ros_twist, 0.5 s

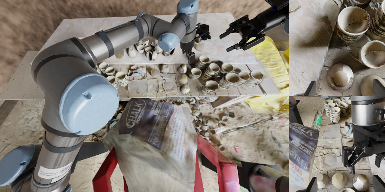R 575 -264 269, -9 74 -67, 99 13 0, 87. L 647 -163 110, 14 -33 -93, -94 -35 -1, 88. Camera 138 39 584, 40 10 -91, 11 -99 -6

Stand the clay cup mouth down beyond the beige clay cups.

right_twist: {linear: {x: 0.000, y: 0.000, z: 0.000}, angular: {x: 0.00, y: 0.00, z: 0.00}}
right_gripper: {position: 0.088}
left_twist: {linear: {x: 0.000, y: 0.000, z: 0.004}, angular: {x: 0.00, y: 0.00, z: 0.00}}
left_gripper: {position: 0.088}
